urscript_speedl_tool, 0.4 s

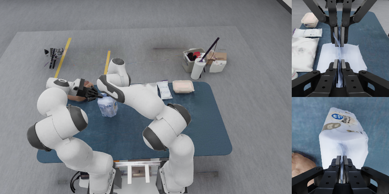R -258 929 649, -34 94 -2, 6 0 -100, 4. L -319 946 645, 86 50 5, 6 -1 -100, 4. Camera 1258, 1 83 56, 100 -1 0

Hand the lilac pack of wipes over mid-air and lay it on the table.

speedl(in_tool([-0.003, -0.003, 0.003, 0.00, 0.00, 0.00]), a=5) # right
rq_move(139) # right
speedl(in_tool([0.005, 0.002, -0.001, 0.00, 0.00, 0.01]), a=5) # left
rq_move(255) # left
